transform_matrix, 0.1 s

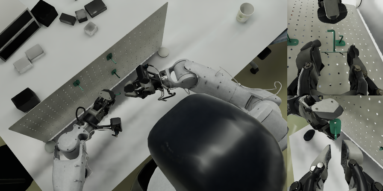R 425 -80 215, 46 87 -17, 84 -49 -26, 18. L 455 -22 213, 23 -96 -18, -22 13 -97, 45. Camera 140 91 1248, 21 -20 -96, -68 -73 0
right matrix: 0.306 0.835 0.456 0.425 0.027 -0.487 0.873 -0.080 0.952 -0.255 -0.171 0.215; gripper: 0.018
left matrix: -0.949 -0.220 0.225 0.455 -0.258 0.131 -0.957 -0.022 0.181 -0.967 -0.181 0.213; gripper: 0.045

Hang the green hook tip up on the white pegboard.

right matrix: 0.300 0.841 0.451 0.431 0.035 -0.482 0.875 -0.070 0.953 -0.247 -0.174 0.217
left gripper: 0.025
